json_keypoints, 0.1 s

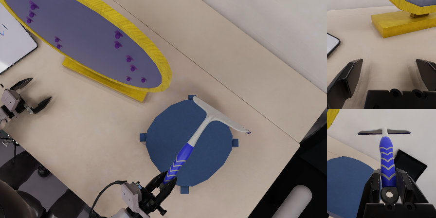R 346 -322 269, 99 -10 -1, -8 -83 55, 23. L 307 195 27, 96 -12 -25, -14 -99 -5, 86. Camera 326 -310 1189, 16 12 -98, 62 -78 1
{"right": {"points": [226.5, -309.3, 270.3, 347.6, -304.0, 257.5, 344.1, -339.3, 281.1]}, "left": {"points": [192.1, 209.3, 57.1, 299.9, 142.1, 24.1, 314.7, 247.3, 29.2]}}

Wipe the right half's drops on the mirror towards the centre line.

{"right": {"points": [217.9, -336.7, 308.8, 338.1, -329.4, 310.5, 337.1, -343.8, 324.3]}}
